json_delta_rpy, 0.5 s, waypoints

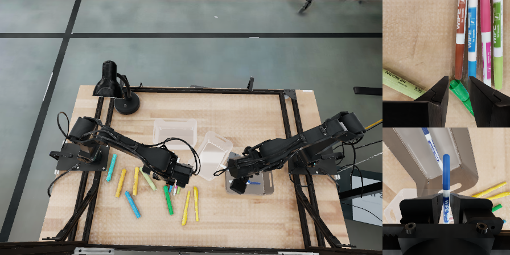R -90 -148 127, 1 28 -96, -90 41 11, 9. L -97 126 60, 0 0 -100, -35 -94 0, 17. Camera -321 27 1023, 43 0 -90, 2 -100 1

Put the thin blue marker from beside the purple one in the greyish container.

{"right": {"position": {"x": 3.0, "y": -62.0, "z": -10.0}, "rotation": {"roll": -16.0, "pitch": -0.2, "yaw": 24.1}, "grip": 0.00}, "left": {"position": {"x": 0.0, "y": 0.0, "z": -12.0}, "rotation": {"roll": 0.5, "pitch": -0.4, "yaw": -0.5}, "grip": 0.19}}
